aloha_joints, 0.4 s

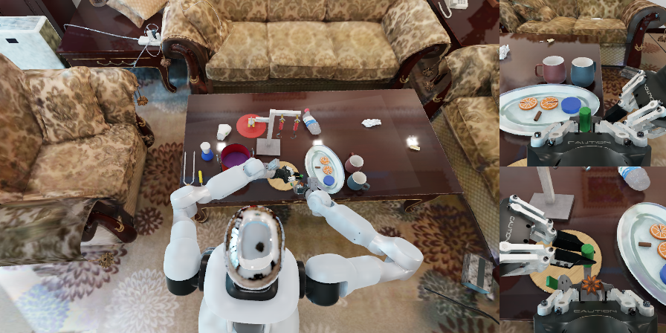R joints -20 26 -33 112 93 -26 41, 513 -243 139, 62 8 -78, 12 -99 0, 28. L joints 1 -75 45 -68 -43 19 28, 540 -235 177, 16 -85 -50, -98 -18 -1, 16. Camera -91 8 1405, 48 2 -87, 6 -100 1
[0.020, -1.317, 0.783, -1.195, -0.756, 0.325, 0.496, 0.16, -0.357, 0.457, -0.579, 1.955, 1.625, -0.459, 0.718, 0.28]

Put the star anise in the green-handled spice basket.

[0.020, -1.317, 0.783, -1.195, -0.756, 0.325, 0.496, 0.00, -0.379, 0.497, -0.609, 1.902, 1.574, -0.434, 0.686, 0.00]
